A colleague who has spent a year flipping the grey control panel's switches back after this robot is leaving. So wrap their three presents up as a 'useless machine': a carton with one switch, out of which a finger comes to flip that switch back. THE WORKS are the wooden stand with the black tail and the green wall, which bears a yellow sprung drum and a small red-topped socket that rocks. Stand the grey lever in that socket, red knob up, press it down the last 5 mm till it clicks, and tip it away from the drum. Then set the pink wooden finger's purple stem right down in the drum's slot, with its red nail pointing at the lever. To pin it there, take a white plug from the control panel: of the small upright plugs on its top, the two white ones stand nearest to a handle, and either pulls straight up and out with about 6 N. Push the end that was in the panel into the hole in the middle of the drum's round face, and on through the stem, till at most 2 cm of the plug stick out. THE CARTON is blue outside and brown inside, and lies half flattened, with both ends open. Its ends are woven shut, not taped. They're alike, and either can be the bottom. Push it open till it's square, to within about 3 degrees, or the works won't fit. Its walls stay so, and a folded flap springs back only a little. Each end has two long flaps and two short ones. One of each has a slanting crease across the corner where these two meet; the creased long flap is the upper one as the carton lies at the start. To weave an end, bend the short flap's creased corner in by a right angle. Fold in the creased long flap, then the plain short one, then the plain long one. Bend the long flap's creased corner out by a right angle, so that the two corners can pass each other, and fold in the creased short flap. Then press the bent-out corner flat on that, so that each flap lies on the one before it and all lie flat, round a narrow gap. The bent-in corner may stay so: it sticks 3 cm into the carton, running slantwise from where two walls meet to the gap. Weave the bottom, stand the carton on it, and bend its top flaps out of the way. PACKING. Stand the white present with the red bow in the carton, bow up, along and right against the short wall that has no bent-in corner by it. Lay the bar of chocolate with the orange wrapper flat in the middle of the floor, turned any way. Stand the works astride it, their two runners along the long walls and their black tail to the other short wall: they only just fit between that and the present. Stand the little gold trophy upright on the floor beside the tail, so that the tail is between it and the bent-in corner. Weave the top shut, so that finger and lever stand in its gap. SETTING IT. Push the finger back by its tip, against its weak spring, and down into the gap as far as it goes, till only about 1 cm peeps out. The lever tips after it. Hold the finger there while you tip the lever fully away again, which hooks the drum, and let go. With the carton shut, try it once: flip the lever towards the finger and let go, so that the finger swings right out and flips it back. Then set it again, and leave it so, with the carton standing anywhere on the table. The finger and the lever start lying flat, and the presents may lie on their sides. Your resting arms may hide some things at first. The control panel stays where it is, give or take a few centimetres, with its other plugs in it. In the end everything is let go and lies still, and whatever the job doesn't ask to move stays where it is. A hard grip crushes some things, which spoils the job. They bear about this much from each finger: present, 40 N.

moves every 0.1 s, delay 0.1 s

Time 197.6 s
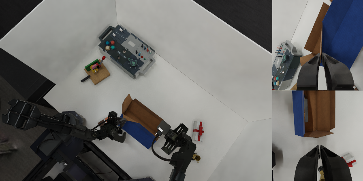C578 R540749245476595519563500578000 L486763264567562541489563423002

L480527482517502495498
L482525487516501495498
L484522487516501494498
L486522487516501493498
L486521488516501493498
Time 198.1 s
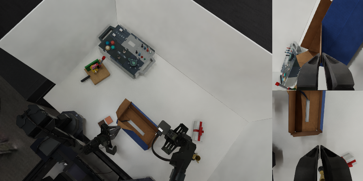C578 R540749245476595519563501578000 L478772255574544551497578437002

L490519492514501494498
L493517496512501495498
L500513506509500496498
L506509512507500498498
L512506518505500500498
